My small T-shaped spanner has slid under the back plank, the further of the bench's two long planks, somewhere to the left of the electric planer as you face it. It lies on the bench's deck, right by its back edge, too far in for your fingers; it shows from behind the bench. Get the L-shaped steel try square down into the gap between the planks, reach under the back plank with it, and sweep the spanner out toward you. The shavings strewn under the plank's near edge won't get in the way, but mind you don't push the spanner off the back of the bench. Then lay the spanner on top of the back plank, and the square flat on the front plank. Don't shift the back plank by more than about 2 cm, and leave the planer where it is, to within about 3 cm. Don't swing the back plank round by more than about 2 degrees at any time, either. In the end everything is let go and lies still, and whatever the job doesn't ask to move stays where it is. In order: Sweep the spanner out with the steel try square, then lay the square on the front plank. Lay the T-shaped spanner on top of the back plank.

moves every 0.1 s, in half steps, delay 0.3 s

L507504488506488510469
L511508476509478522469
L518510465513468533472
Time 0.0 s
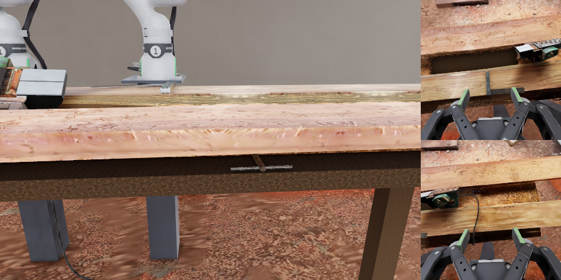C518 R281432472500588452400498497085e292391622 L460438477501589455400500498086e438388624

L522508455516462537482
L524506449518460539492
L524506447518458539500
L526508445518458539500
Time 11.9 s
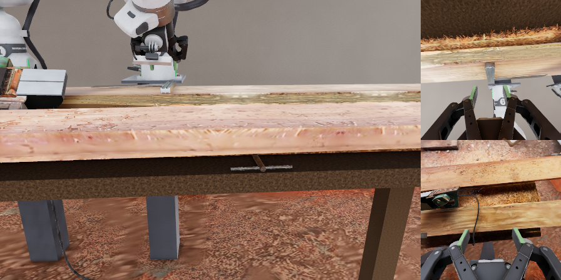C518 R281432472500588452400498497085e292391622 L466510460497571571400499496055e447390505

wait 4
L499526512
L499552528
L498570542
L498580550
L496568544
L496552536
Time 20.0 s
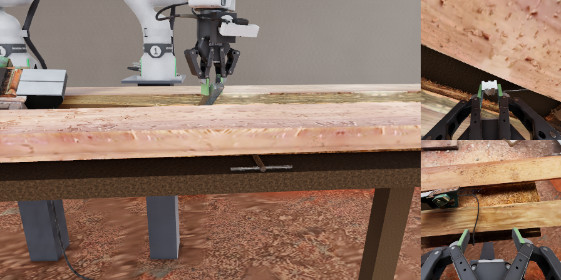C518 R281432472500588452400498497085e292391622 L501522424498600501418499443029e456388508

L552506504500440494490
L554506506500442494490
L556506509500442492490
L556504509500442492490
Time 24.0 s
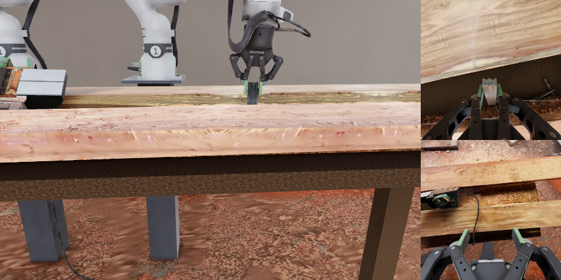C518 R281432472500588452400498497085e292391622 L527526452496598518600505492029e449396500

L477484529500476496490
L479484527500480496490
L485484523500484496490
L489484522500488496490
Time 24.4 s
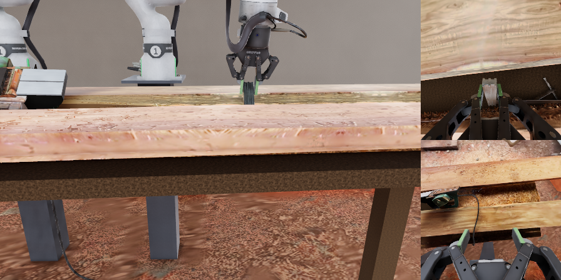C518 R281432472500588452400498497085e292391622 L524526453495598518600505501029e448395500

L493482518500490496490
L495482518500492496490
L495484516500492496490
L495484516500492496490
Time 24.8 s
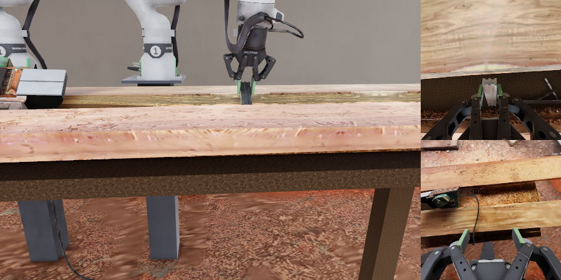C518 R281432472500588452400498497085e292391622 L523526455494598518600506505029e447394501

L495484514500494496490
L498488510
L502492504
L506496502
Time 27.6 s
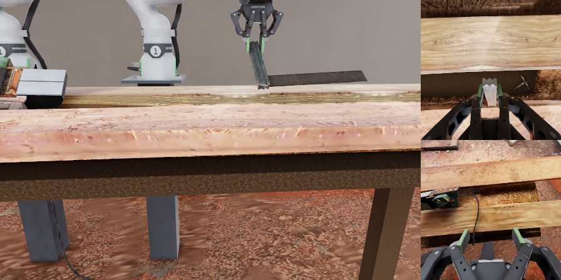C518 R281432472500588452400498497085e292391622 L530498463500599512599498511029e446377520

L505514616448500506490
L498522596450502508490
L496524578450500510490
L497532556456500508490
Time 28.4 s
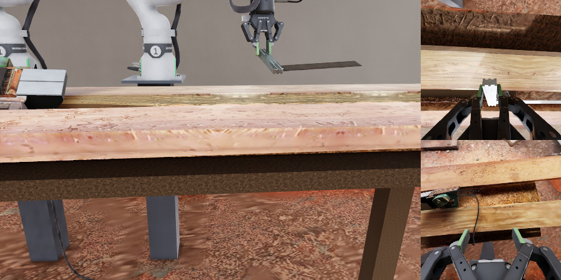C518 R281432472500588452400498497085e292391622 L540503500504598479598499518029e466366565

L506578508494504500490
L510570504496504498490
L516560505
L520546501
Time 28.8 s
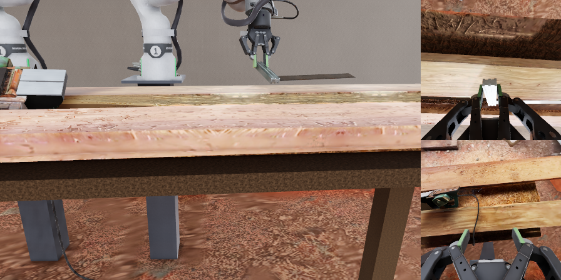C518 R281432472500588452400498497085e292391622 L539514505503596473598502518029e475370571

L522538499
L522522499
L524510497
L528500497498500498516
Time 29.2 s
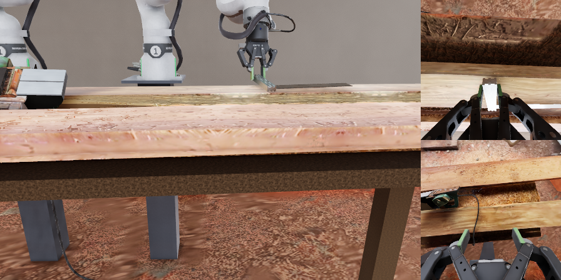C518 R281432472500588452400498497085e292391622 L538523506503596472599502517029e483374571

L530496499500498498516
L532496499500498496516
L532494501500498496510
L526496501
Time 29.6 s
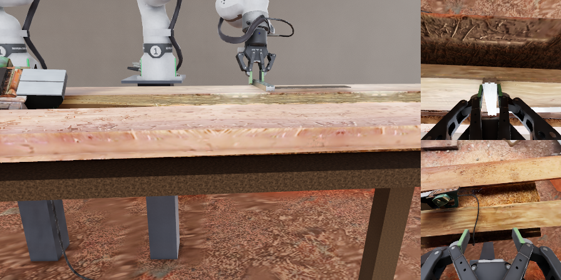C518 R281432472500588452400498497085e292391622 L537526505502596471599503516032e486376570

L516498501
L508500500
hold
hold
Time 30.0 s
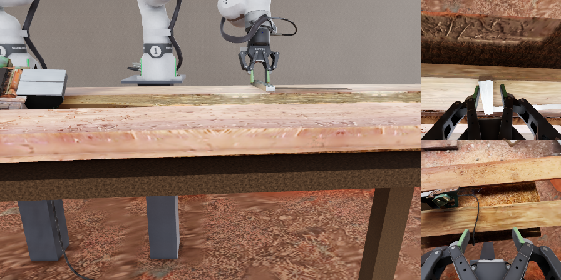C518 R281432472500588452400498497085e292391622 L540525505504596471598501517045e487376570

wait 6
L499464512
L497428522
L505414512502510500487
L512420509508520498487
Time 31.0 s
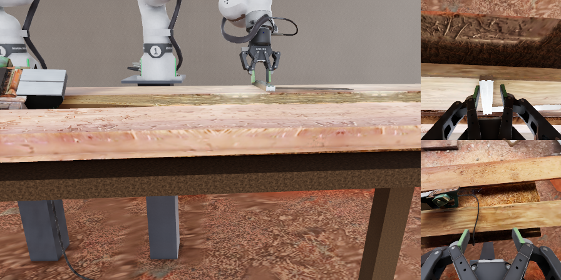C518 R281432472500588452400498497085e292391622 L541525505504596471598501518045e486376571

L523456471514536497489
L535484430516550495500
L545504396516560495500
L554514374516564497500
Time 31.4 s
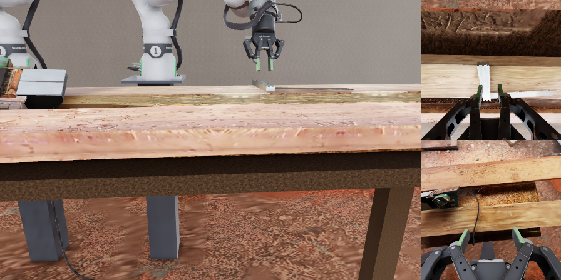C518 R281432472500588452400498497085e292391622 L544514503503595469599501512032e481373574

L560522367514564499500
L566528367512562501500
L570532367512562501500
L576534365510564500500
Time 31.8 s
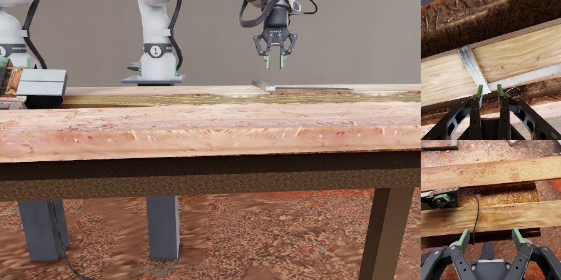C518 R281432472500588452400498497085e292391622 L550512489500597477598496482032e487376566

L578532361510566498500
L583528358510566498500
L578524367510560496500
L576518379508554496500
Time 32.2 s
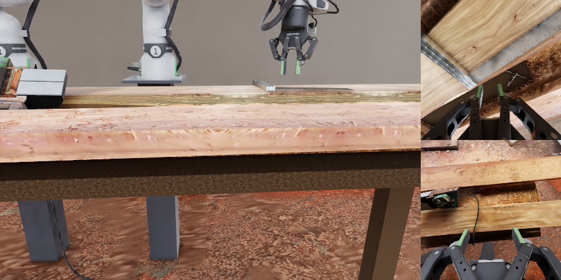C518 R281432472500588452400498497085e292391622 L558516469495599485587497451032e500388558

L564510405506540498500
L555502426504530498500
L542494454502520498500
L533486473502512498500
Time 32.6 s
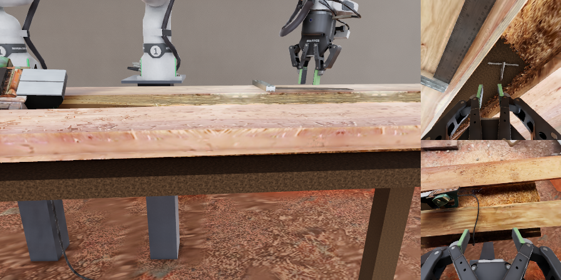C518 R281432472500588452400498497085e292391622 L566520451493599492569499428032e510403546

L525480485500506498500
L521476489
L516474491
L514472491
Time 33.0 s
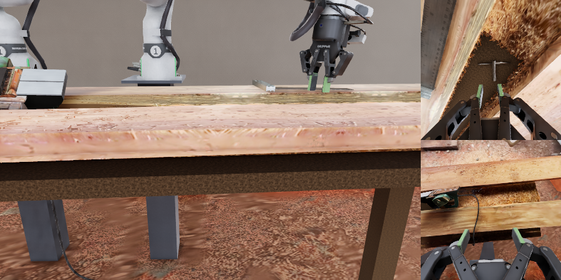C518 R281432472500588452400498497085e292391622 L570523445492599494562501421032e513411540

L510476490
L504482492
L498490496
L498496500
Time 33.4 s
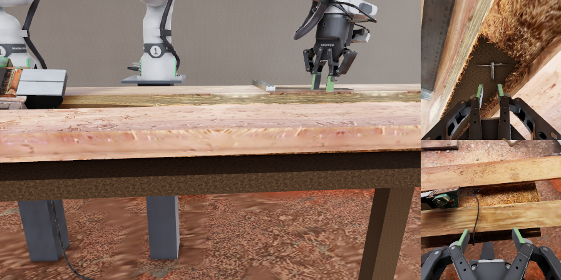C518 R281432472500588452400498497085e292391622 L572522445492600494561500421032e513412539

hold
hold
hold
hold
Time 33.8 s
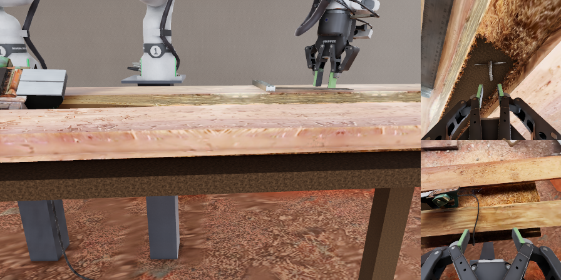C518 R281432472500588452400498497085e292391622 L572520444493600494561500421032e513412539

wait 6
L502528502496498506500
L504558500491496512500
L506574498487494515500
L503590488487496513500
L499596476488496509500
L495594468490496506500
L498594466492498502500
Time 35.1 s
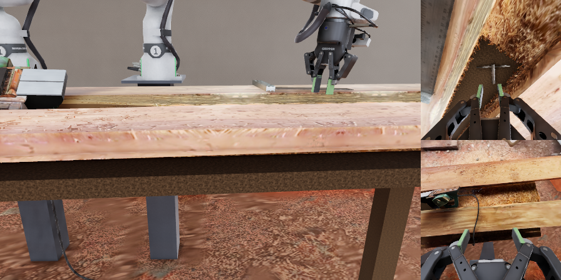C518 R281432472500588452400498497085e292391622 L572526446489599494561502421032e515415540

L503578470494498498500
L507562470496498496500
L511544474496498496500
L513534477496498494500
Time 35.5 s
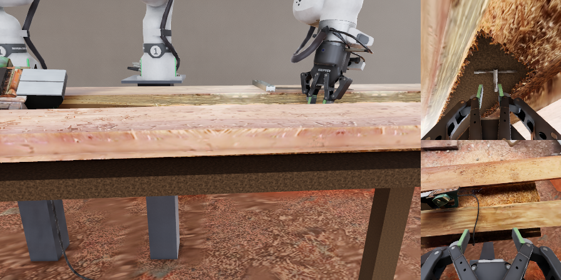C518 R281432472500588452400498497085e292391622 L570539445484598491562503422032e518423540

L515528479496498494500
L513528481498498494500
L513524481
L513520481
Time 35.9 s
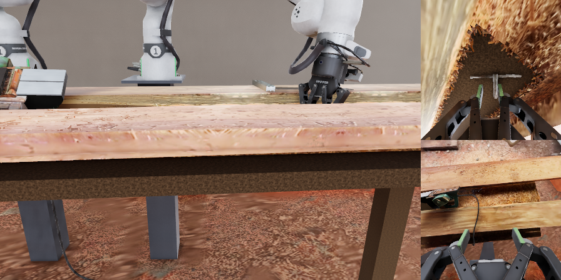C518 R281432472500588452400498497085e292391622 L569545444484598490562502422032e518428539

L513516481
L513514483
L513512483498498496468
L511510484498498496468
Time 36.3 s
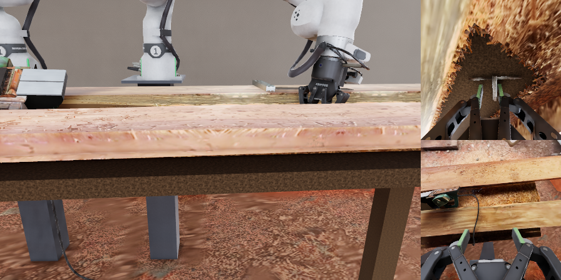C518 R281432472500588452400498497085e292391622 L569547444484598490562502421032e518429538

L507508488498498498471
L504504494498498498481
L502502500500498500489
L500502502500498500490
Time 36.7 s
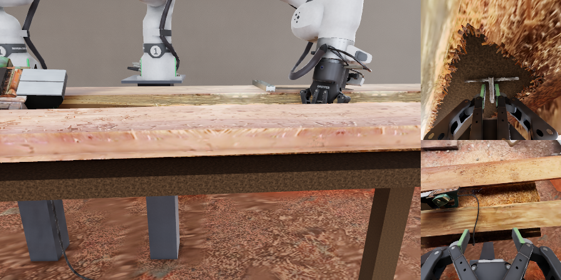C518 R281432472500588452400498497085e292391622 L570548442486598489562500422015e518430537

L500502502500498500490
hold
hold
L498502502
L498502502
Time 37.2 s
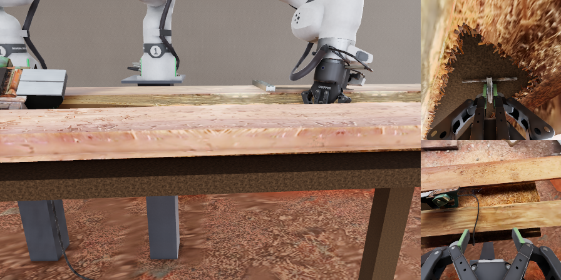C518 R281432472500588452400498497085e292391622 L571548441487598489562500422010e518431536

L502474506
L506446508
L508416510
L507386512
L499362516
L489352520504502504490
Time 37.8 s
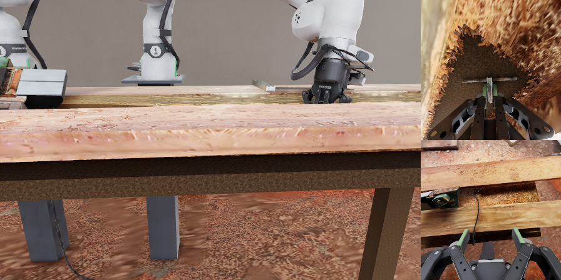C518 R281432472500588452400498497085e292391622 L572547441487598488563499422010e518430536

L479348523506502506490
L473348523506502506490
L469388523506502506490
L469428523506504506490
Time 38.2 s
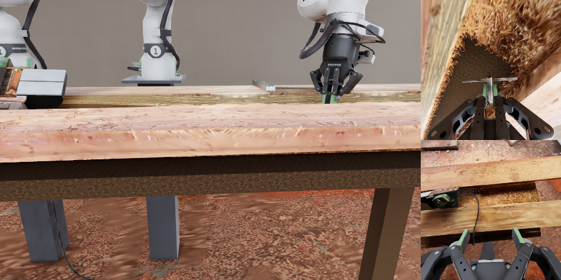C518 R281432472500588452400498497085e292391622 L576532440489598486564496423010e517423539

L467462523504504506490
L467480521504502508490
L467484519502502508490
L471480515502502508490
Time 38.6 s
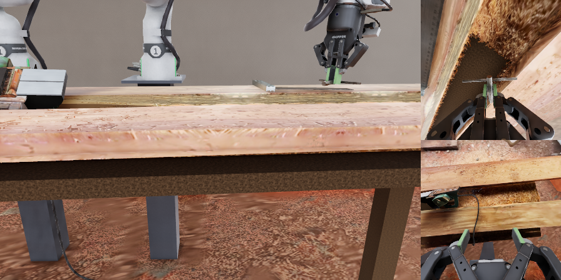C518 R281432472500588452400498497085e292391622 L577517441490599488563497423010e515416541

L477478515502502506490
L485480511
L492486508
L496494504
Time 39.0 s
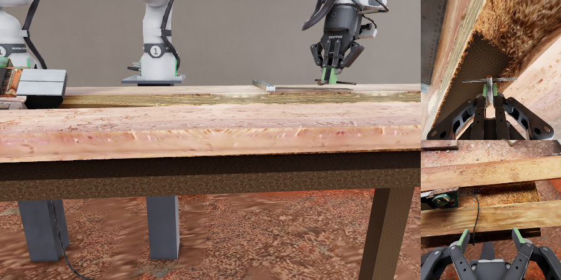C518 R281432472500588452400498497085e292391622 L574517442487598488564499423010e515414542

hold
L502504498
L504506498
L504504498
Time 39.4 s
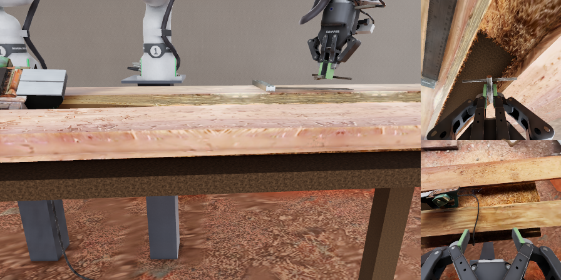C518 R281432472500588452400498497085e292391622 L572515443486598489563500422010e515412543

L504504498
L504504496
L502504496
L502504496
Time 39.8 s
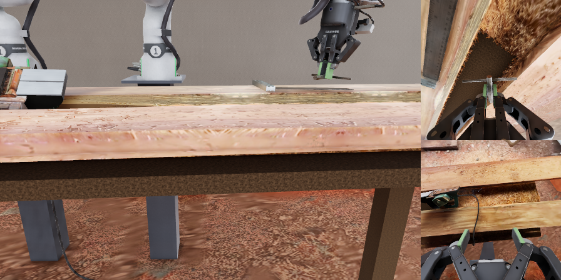C518 R281432472500588452400498497085e292391622 L572515443486598489563500422010e515412543

L502504496
L478506459
L451506424
L429504389
L420502368
L422500362
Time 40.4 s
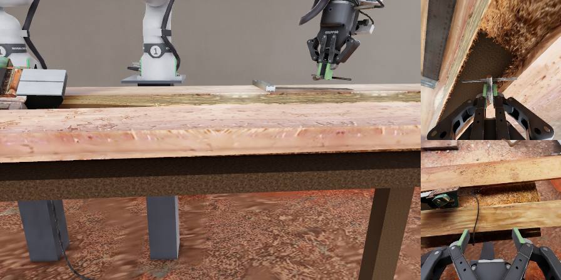C518 R281432472500588452400498497085e292391622 L571515442486598489562500422010e514412542

L428502367500494496490
L434504373502494496490
L437506377502494496490
L443510383502494496490
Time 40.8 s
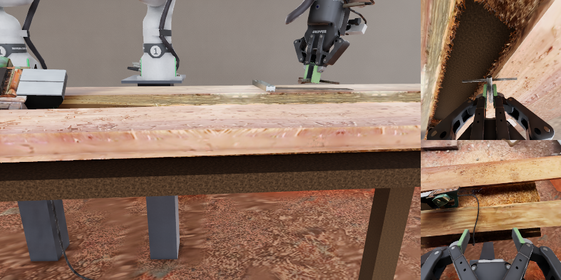C518 R281432472500588452400498497085e292391622 L557515425484598488560500420010e512415533

L447514386502492494490
L468530412504492494490
L485546435504492494490
L506552462502494494490
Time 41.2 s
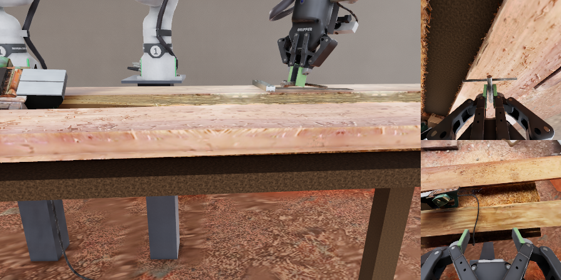C518 R281432472500588452400498497085e292391622 L543515407483598488560500420010e507420521

L517552479502494494490
L523542487502494494490
L521532489500494494490
L517516485500496492490
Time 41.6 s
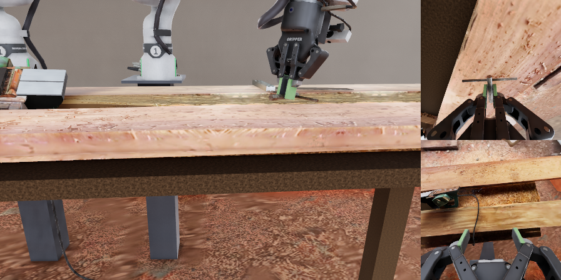C518 R281432472500588452400498497085e292391622 L537521398483598489560501420010e504427514

L515506485500496492490
L515500483498496490530
L513498483498496490530
L513498485498496490529
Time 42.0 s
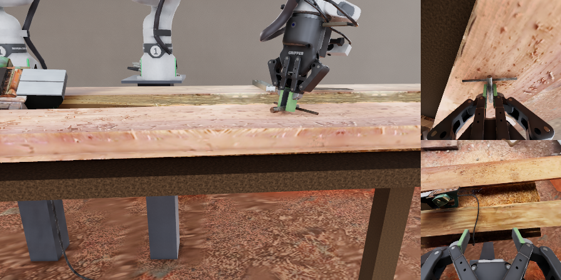C518 R281432472500588452400498497085e292391622 L538526399482598490561503421010e504430513

L513498485498496492520
L509498486500496492511
L507500488
L504502492
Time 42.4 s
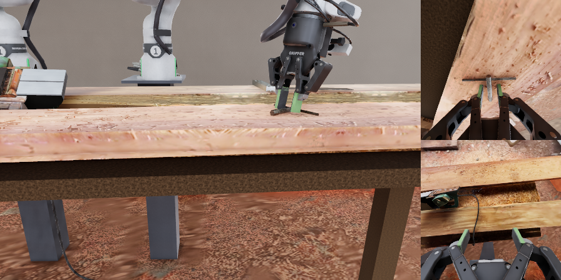C518 R281432472500588452400498497085e292391622 L539526398484598489562502421034e504431512

L502504496
L502504500
L502504502
hold
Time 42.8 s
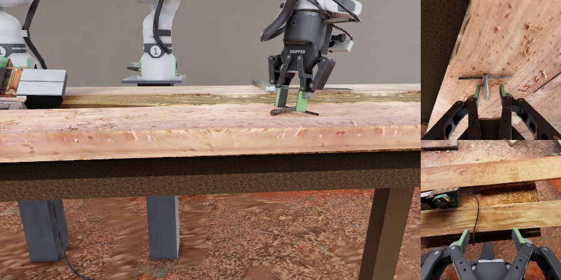C518 R281432472500588452400498497085e292391622 L540525397487599489563500422040e503431511

hold
hold
hold
hold
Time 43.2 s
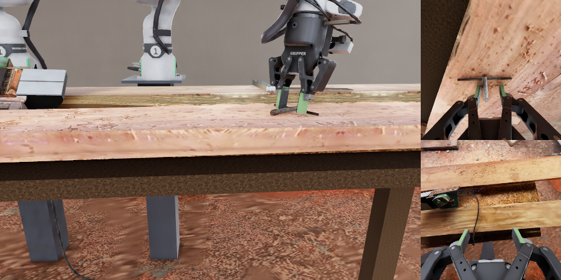C518 R281432472500588452400498497085e292391622 L540526397487599489563500422040e503431511

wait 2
L500464502
L500430502
L490400508500502502520
L481384521502502502520
L456382540506502502517
L433388559508502502508
L413398574508502502500
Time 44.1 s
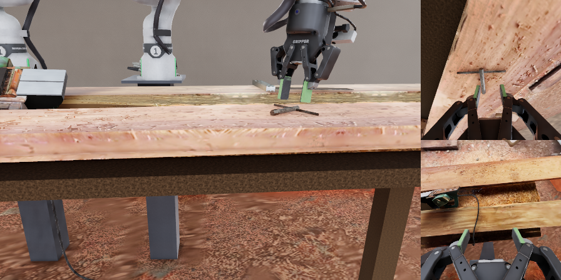C518 R281432472500588452400498497085e292391622 L541519394487598486563497423047e503428512

L400404586510502502500
L396408593510500502500
L398410595508500500500
L424442581508500500500
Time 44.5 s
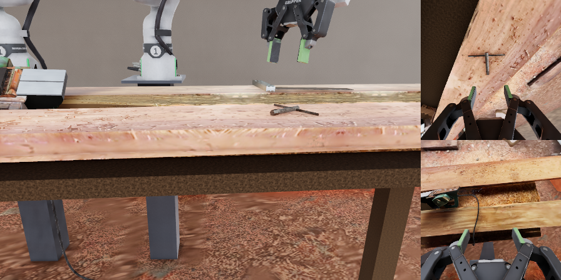C518 R281432472500588452400498497085e292391622 L534502396487598485563496422060e503417518

L451472566508500500500
L470500551506498500500
L478510537
L481512529
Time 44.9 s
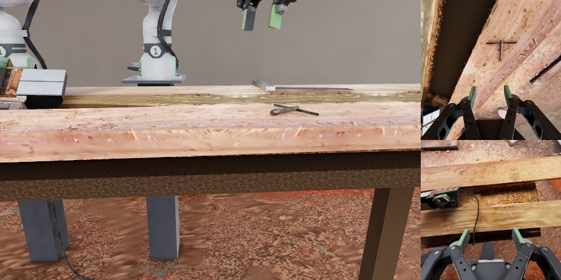C518 R281432472500588452400498497085e292391622 L523488403487598486562497422060e502403527

L483508525
L485504521
L489498516
L494496508
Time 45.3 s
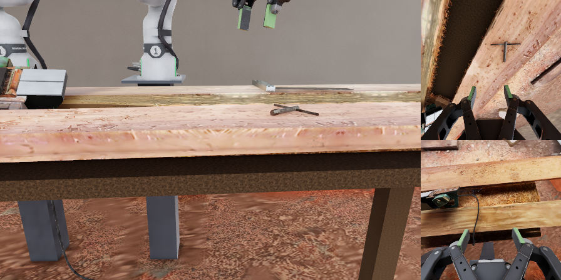C518 R281432472500588452400498497085e292391622 L521488406487598487562498422060e501400529

L498496504
hold
hold
L502502496
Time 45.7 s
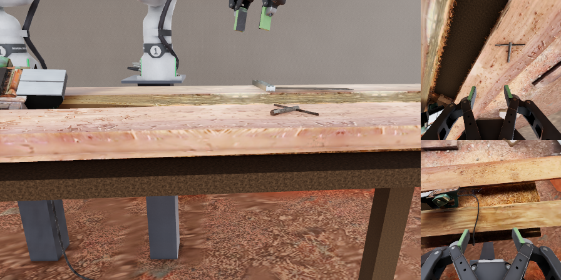C518 R281432472500588452400498497085e292391622 L520488409487598489563500422060e501398531

L502502496
L500502496
L500502496
L500502496
L500502496
L500502496
L500502496
L500502496
L500502496
L500502496
L500502496
L500500496
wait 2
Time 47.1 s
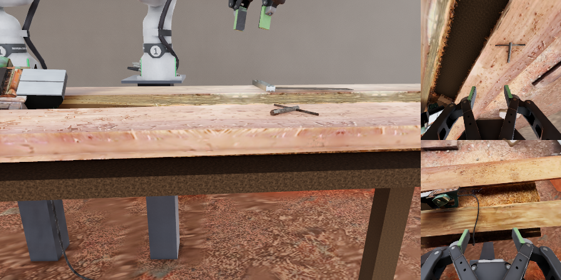C518 R281432472500588452400498497085e292391622 L520488409487598489563500422060e500398531

hold
hold
hold
hold
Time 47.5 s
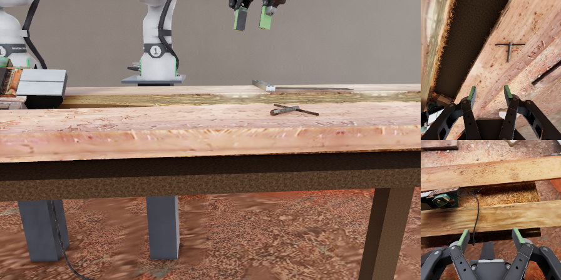C518 R281432472500588452400498497085e292391622 L520488409486598488563499422060e501398531

done
